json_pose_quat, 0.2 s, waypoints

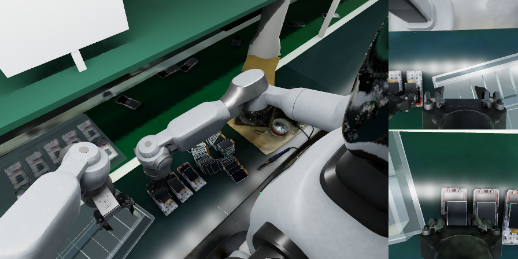R 397 122 29, 0 0 -100, 2 -100 0, 42. L 350 290 166, -9 0 -100, 1 100 0, 67. Camera 41 274 901, 46 -41 -79, -66 -75 0
{"right": {"position": [0.397, 0.122, 0.029], "rotation": [0.001, 1.000, 0.010, -0.001], "gripper": 0.042}, "left": {"position": [0.350, 0.290, 0.166], "rotation": [0.045, -0.004, -0.999, 0.001], "gripper": 0.067}}

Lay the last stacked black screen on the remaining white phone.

{"right": {"position": [0.395, 0.125, 0.025], "rotation": [0.000, 1.000, 0.003, -0.002], "gripper": 0.038}}
